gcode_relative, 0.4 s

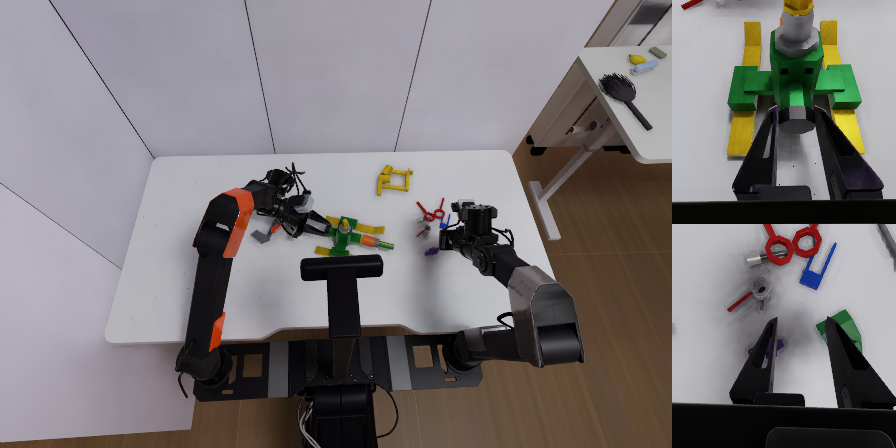R 286 -317 75, 65 1 -76, -1 -100 -3, 38. L 331 18 43, -28 -88 -38, -95 30 0, 29. Camera -144 24 921, 49 -3 -87, -5 -100 1

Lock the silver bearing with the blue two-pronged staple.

T1 G91 G1 X20.7 Y-5.3 Z-27.1 A-2.2 B-3.4 C-18.4 S37.1
T2 G91 G1 X0.0 Y0.0 Z0.0 A0.0 B0.0 C0.0 S23.1
